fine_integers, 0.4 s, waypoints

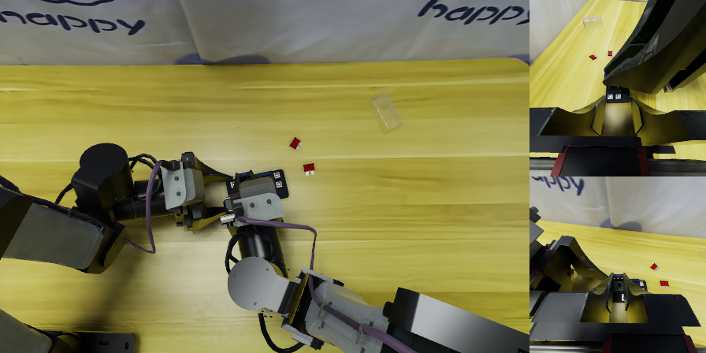R 275 53 55, 96 25 -12, 25 -97 -2, 18. L 257 82 18, 20 -95 -24, -98 -21 0, 50. Camera 143 11 629, 23 2 -97, 3 -100 -1
27526,5258,5525,-22032,-2636,-19542,1775,25678,8176,1757,15571,-12604,12177,5003

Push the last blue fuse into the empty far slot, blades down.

27098,5629,6130,-21657,-2423,-19801,368,25871,8271,1569,15835,-12536,12282,3482
